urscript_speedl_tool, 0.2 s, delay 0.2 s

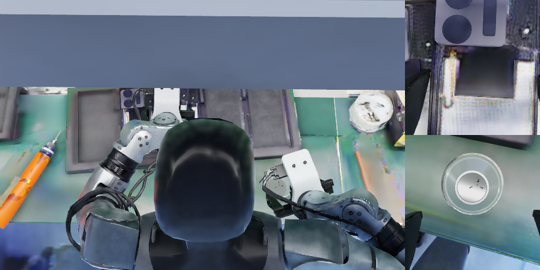R 170 938 231, -14 88 45, 96 1 28, 81. L -71 1006 421, 0 80 59, 100 1 -2, 77. Camera 1044, 0 94 34, 100 0 0

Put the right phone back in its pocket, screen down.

speedl(in_tool([0.000, 0.000, 0.000, 0.00, 0.00, 0.00]), a=5) # right
rq_move(0) # right
speedl(in_tool([0.031, 0.000, -0.043, -0.01, -0.01, 0.00]), a=5) # left
rq_move(54) # left
